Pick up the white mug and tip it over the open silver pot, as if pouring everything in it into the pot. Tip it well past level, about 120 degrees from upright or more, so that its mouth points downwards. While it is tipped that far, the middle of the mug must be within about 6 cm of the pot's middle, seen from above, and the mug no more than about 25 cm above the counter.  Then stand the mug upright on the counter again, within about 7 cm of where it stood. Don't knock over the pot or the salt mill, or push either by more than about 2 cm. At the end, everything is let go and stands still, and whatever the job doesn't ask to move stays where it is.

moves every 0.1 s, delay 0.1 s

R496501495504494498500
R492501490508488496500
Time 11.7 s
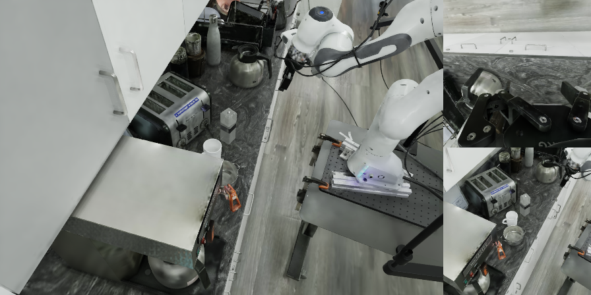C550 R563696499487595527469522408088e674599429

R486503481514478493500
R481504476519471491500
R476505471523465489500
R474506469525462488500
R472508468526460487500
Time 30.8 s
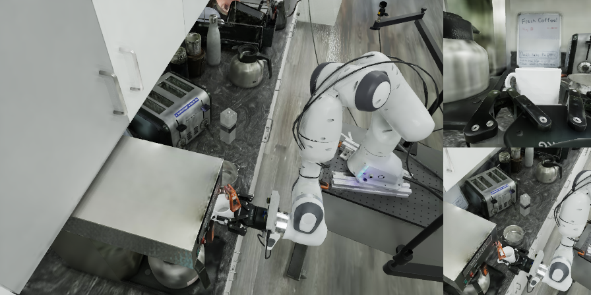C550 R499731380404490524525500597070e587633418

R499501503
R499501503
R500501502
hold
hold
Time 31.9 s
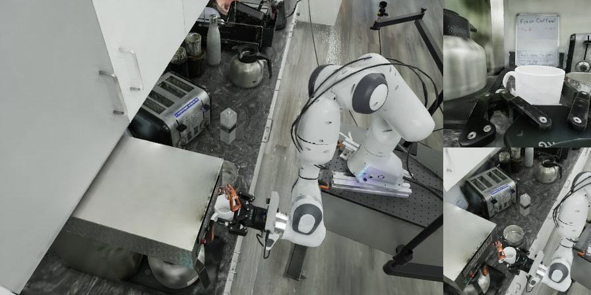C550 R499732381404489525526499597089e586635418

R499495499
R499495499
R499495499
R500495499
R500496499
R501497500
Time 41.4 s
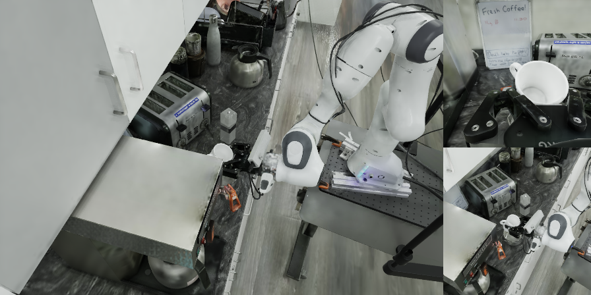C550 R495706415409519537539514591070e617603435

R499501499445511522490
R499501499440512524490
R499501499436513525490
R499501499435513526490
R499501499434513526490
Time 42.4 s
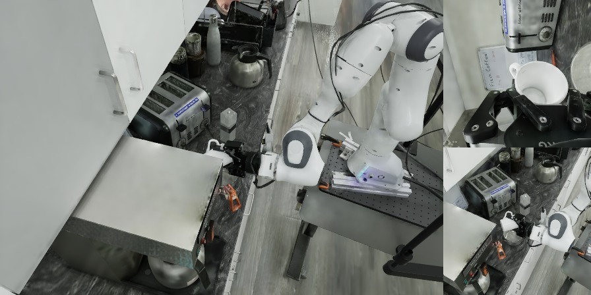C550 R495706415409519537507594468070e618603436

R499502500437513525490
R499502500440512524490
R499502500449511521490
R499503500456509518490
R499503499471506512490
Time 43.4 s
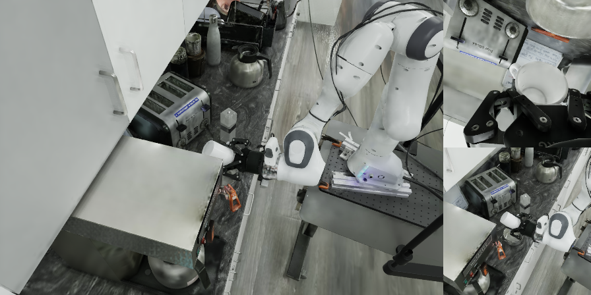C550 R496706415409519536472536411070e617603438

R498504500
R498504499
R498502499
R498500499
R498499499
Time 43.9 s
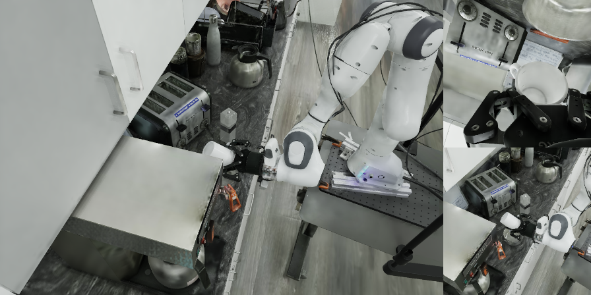C550 R496707415409519537471535411070e616603438

R498498499
R498498499
hold
hold
hold
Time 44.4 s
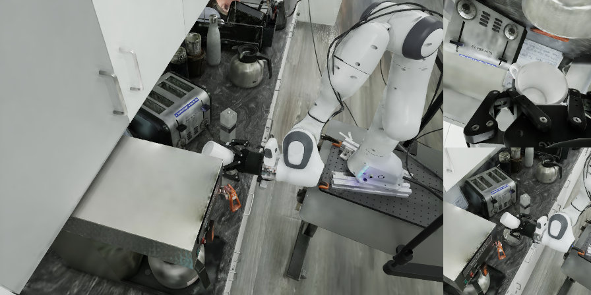C550 R495707415409519537471534411070e616603439

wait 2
R500501500510498496490
R500501500519496492490
R500501500533493486490
R500500500544491482490
R500500500553489478490
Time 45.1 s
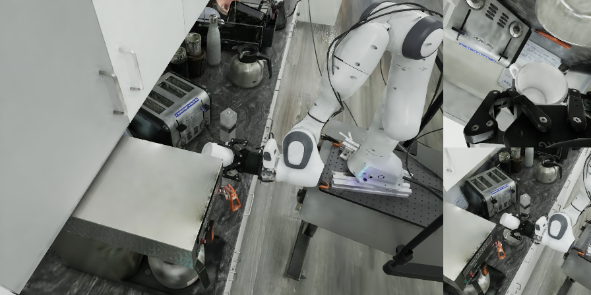C550 R495707415409518537480559422070e616603438

R500500499559488476490
R500500499562487474490
R499500499563487473490
R499500500564487473490
R500499501564487473490
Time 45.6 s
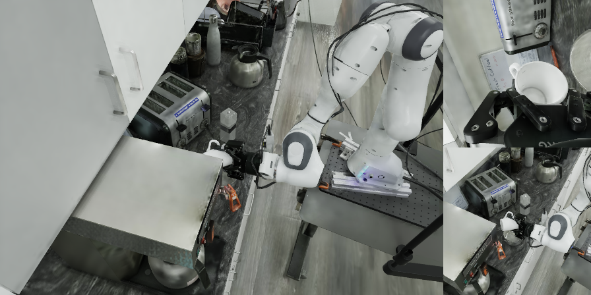C550 R495707415409518537514598486070e616603438

R500499501564487473490
R501498500564487473490
R501498500564487473490
R501497500564487473490
R502497501561488474490
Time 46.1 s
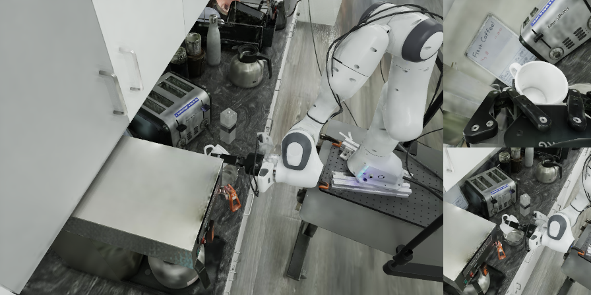C550 R495708415408518536538566565070e615604437

R502497501557489476490
R503496502548492479490
R503496502541493482490
R498488518523497482490
R493480534509501480490
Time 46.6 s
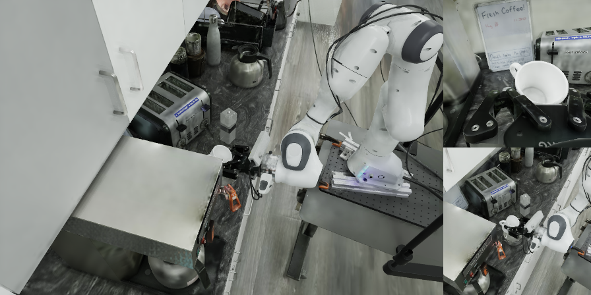C550 R494708415408519535537506593070e617603437

R488477547498505477490
R486475552492508475490
R486485552489510476490
R485496550487511477490
R484517547490513485490
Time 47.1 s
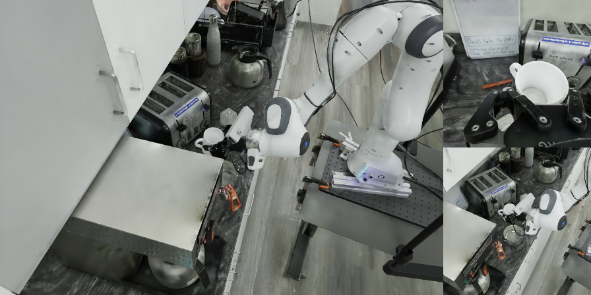C550 R489703435422547542547498588070e620601441

R483535545492514491490
R486555534494512495490
R489568526496512496490
R492565515496509499490
R493557506497506501490
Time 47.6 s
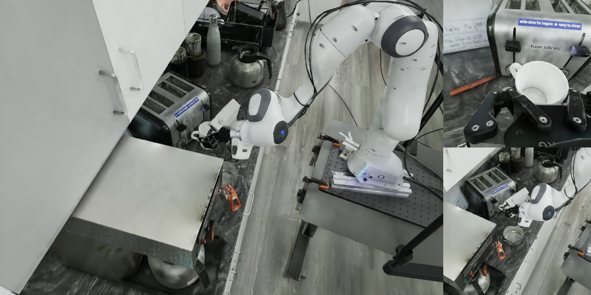C550 R486720450434556550559497581070e611606446

R494543500497504502490
R496531497498502502490
R497521496498502503490
R497514496499501503490
R498507497499501503490
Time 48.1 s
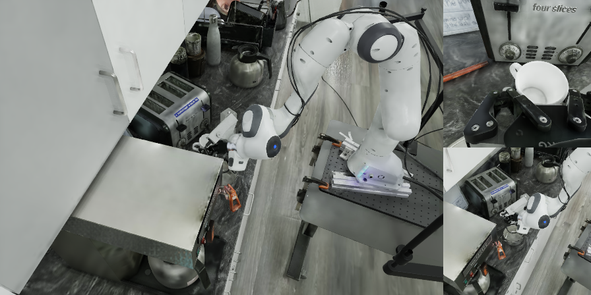C550 R486734450435557551560498580070e601613449

R498502498
R499501499
hold
hold
hold
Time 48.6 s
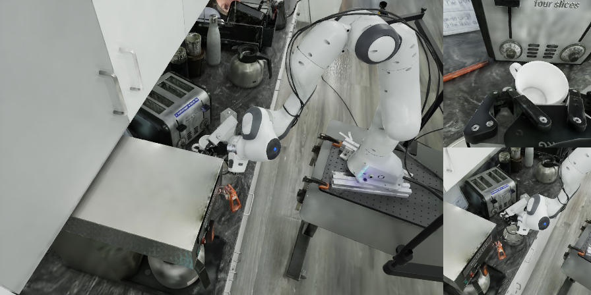C550 R485735450434556551561499580070e600613449

hold
hold
hold
hold
R501501499
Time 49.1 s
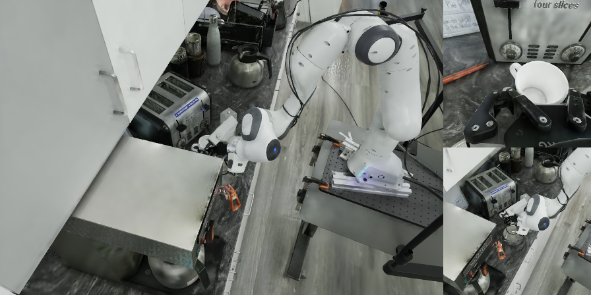C550 R485735450434555551561500579070e600613448

R501501499
R501501499
R501501499499500499518
R501501499499500499518
R504499496499500499518
R507496494500500499511
R517487488
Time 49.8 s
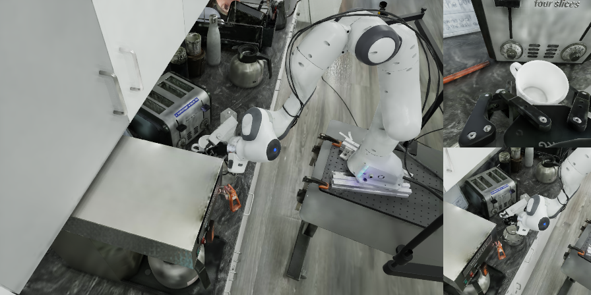C550 R485735449434556551561500579088e601613447

R526478483
R535468479
R540459478
R540456481
R538457486
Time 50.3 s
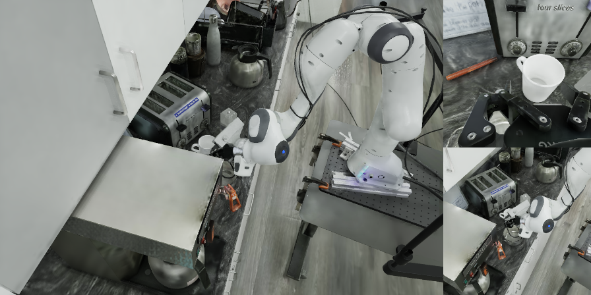C550 R492728440433556549561502579088e607608444

R530469494503501499500
R522480500503501498500
R516490504502501497500
R512496505502501497500
R510497504502500497500
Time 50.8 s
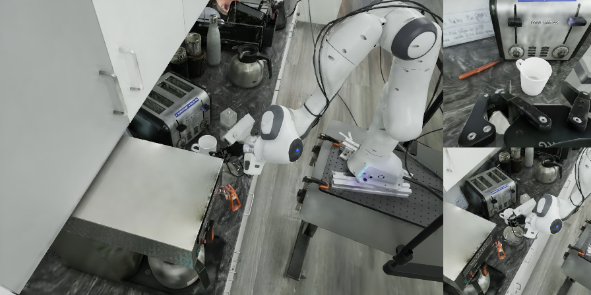C550 R497721437433555550561503579088e616603441

R509497504502500497500
R507495503502500497500
R505495503
R503496502
R501499501
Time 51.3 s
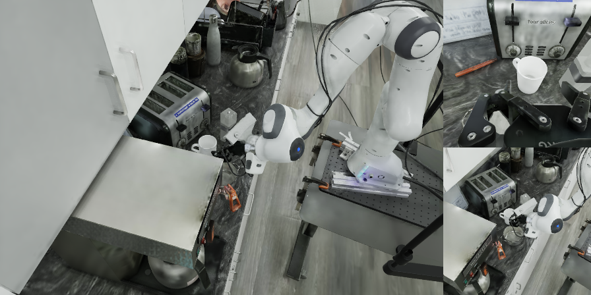C550 R499720438434555551561499579088e617603441

hold
R499502499
R499502499
R499501499
R499501499
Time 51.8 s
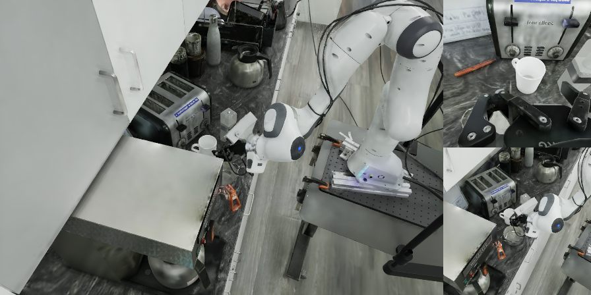C550 R499720438435556551561499579088e618602441

hold
hold
hold
hold
hold
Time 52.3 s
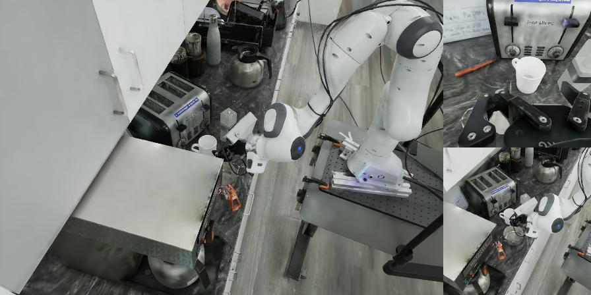C550 R499720438435556551561499579088e618602441

hold
hold
hold
hold
hold
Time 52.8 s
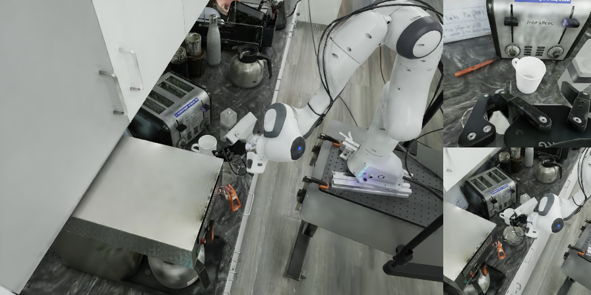C550 R499720438435556551561499579088e618602441

done
